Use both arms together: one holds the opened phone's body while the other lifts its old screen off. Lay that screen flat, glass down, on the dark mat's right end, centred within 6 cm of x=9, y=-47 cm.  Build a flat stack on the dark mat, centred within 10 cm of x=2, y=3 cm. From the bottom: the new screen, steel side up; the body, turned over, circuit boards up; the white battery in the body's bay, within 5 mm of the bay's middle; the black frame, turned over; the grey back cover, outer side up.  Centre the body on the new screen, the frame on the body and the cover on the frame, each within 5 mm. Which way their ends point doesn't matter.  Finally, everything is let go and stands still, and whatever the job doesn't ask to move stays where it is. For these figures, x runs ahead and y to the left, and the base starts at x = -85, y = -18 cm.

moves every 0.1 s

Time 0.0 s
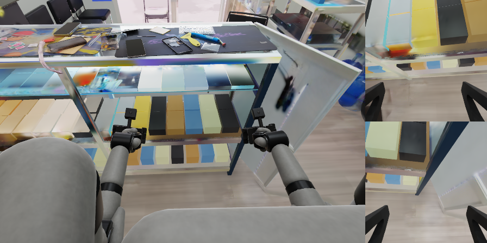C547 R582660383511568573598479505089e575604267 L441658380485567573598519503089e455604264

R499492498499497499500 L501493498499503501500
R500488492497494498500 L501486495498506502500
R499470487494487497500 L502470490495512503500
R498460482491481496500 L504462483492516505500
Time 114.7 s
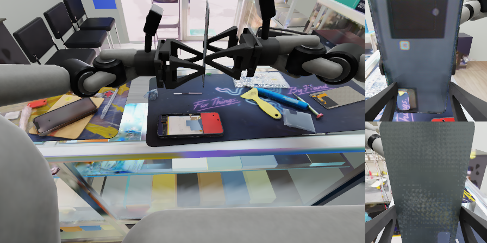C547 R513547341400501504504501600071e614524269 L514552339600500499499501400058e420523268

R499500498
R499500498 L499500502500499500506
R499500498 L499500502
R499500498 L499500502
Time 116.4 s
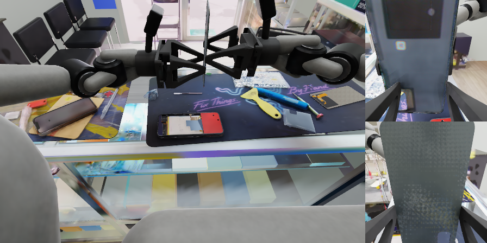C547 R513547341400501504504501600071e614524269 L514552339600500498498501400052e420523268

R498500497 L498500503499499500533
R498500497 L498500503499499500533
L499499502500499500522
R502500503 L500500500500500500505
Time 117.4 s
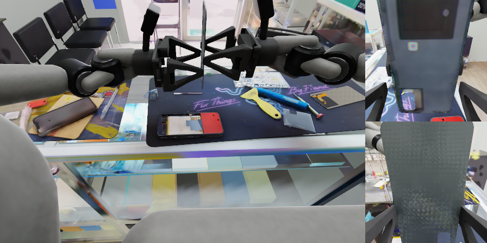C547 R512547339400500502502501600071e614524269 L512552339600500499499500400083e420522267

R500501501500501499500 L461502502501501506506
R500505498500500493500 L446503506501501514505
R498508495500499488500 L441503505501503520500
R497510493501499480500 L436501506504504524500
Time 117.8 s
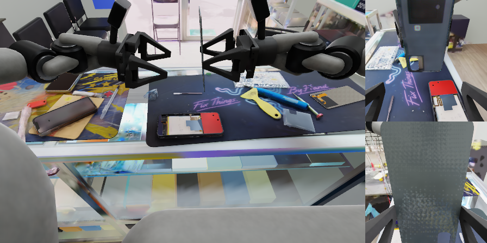C547 R512551339401513502502502600071e614521269 L491554341598520495495501400088e419517261

R496513491501498475500 L436503505503505525500
R496512489502498473500 L435505505502505526500
R495513490502498473500 L436503505502505526500
R493514488502497473500 L440503504502504524500e498498499
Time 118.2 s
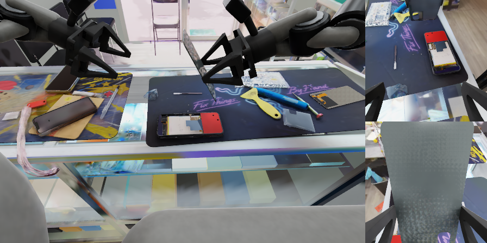C547 R512558336413549501502501600071e611513268 L465555343584554490487502401088e419513258

R493514488502497473500 L445503504502504522500e498501501
R493514488501497473500 L460507501500503516500
R493514488501497473500e482489519 L471510499498502511500
R493514489501496473500e478490522 L489505498499502504500
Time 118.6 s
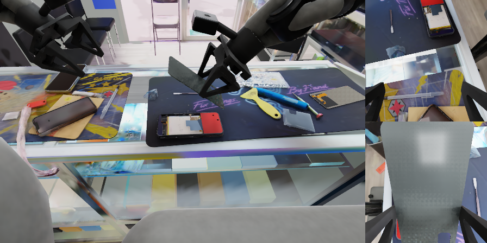C547 R512565332439579500500500600071e604507273 L450556344571570489484500401088e419512258

R492513489502496474500 L497501500
R492513488501496473500
R494514489501497472500
R493515489501497473500 L501502499
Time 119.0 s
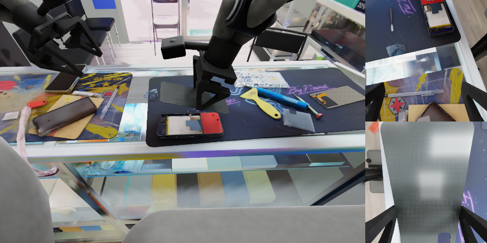C547 R511571328473596500497499600071e591502282 L450556344570570489484500401088e419512258

R493515489501496475500 L501502499
R494518491500497481500
R495519494500498486500
R498519497500499492500
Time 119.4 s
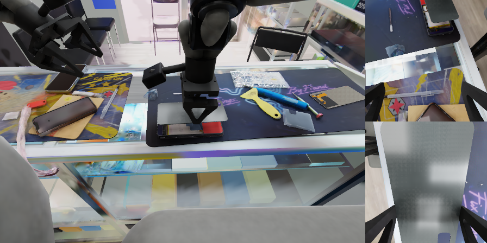C547 R510578325498600500494500600071e577500288 L450556344570570488483500401088e419513259

R498517499501499497500
R498511500
R501509498
R501504499
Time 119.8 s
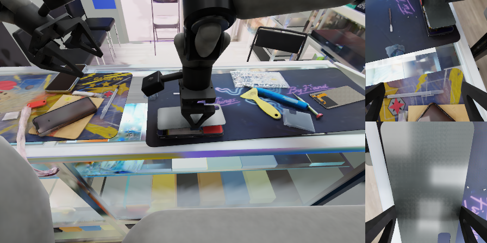C547 R510581326499600502494498600071e576502290 L450556344570570488483500401088e419513259

R500502499
R500502499
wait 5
R499503499
R499505499500501501500
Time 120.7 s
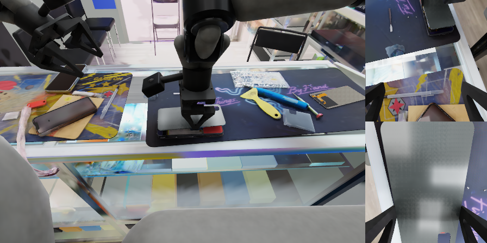C547 R510582326499600502494498600071e576502291 L450556344570570488483500401088e419513259

R499508498499501502500
R499507498499501502500
R498507498500501502500
R498505499
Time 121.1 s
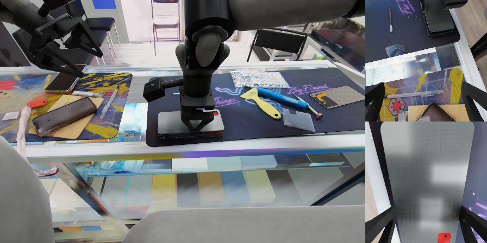C547 R510586325497600502496498600071e577505292 L450556344570570488483500401088e419513259

R498504498e498497498
R498503499500501501500e498495497
hold
R498499502
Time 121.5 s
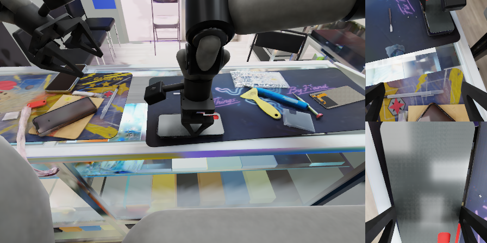C547 R510587324497600501497499600071e576505292 L450556344570570488483500401088e419513259

R499499501
hold
hold
hold
hold
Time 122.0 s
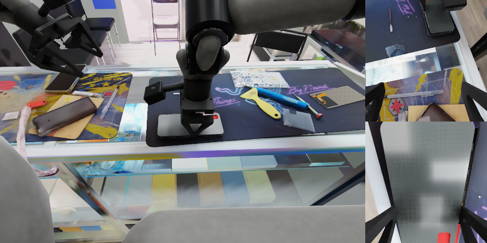C547 R509587324497600501497499600071e576505292 L450556344570570488483500401088e419513259

hold
hold
R499499501
hold
R500499502
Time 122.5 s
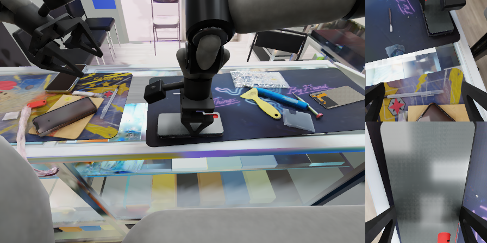C547 R509587325496600501497498600071e576505292 L450556344570570488483500401088e419513259

R500499502
R500499502
R500499502
hold
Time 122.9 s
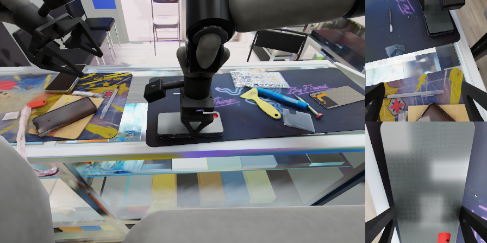C547 R509587325496600501497499600071e576504292 L450556344570570488483500401088e419513259

hold
hold
hold
R500499500500499500514
R500500500500499500511
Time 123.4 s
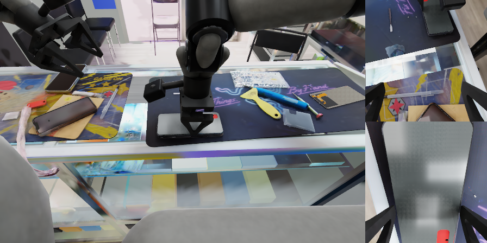C547 R509587325496600501497499600078e576504292 L450556344570570488483500401088e419513259

R500500500500500500507
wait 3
R500498500
R500495500
R498487500
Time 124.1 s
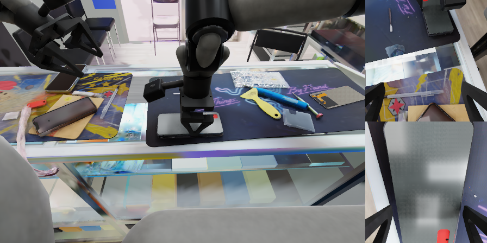C547 R509586325497600500496499600081e576503291 L450556344570570488483500401088e419513259

R497480500
R495474502501500499507
R496473502500500497507
R497478503501500497507
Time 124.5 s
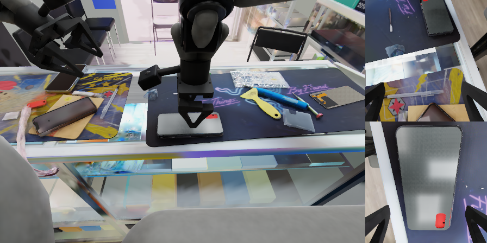C547 R508577325498600500496500600087e574499288 L450556344570570488483500401088e419513259

R495484501
R498493500
R499497501e497495496
R500498501e497495497
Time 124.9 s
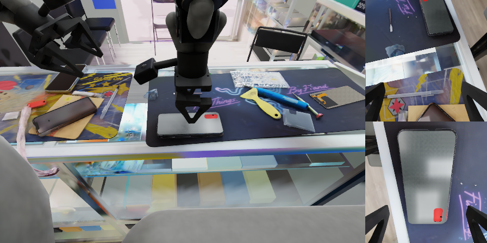C547 R507574326500600501496499600089e572496287 L450556344570570488483500401088e419513259

hold
hold
hold
hold
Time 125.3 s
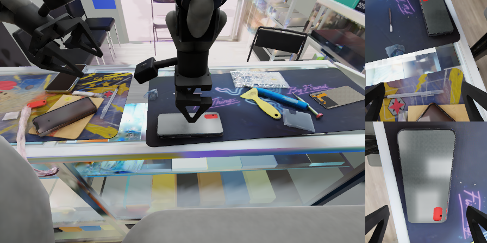C547 R507574326500600501496499600089e572496286 L450556344570570488483500401088e419513259

hold
hold
hold
hold
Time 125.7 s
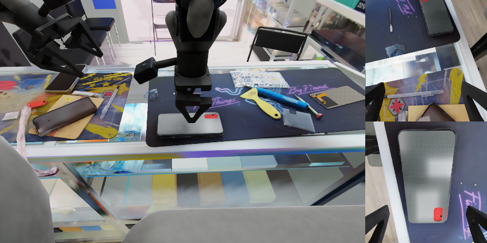C547 R507574325499600501496499600089e572496286 L450556344570570488483500401088e419513259

hold
hold
hold
hold
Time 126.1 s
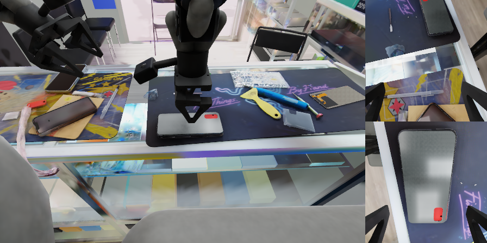C547 R507574325500600501496499600089e572495286 L450556344570570488483500401088e419513259

done
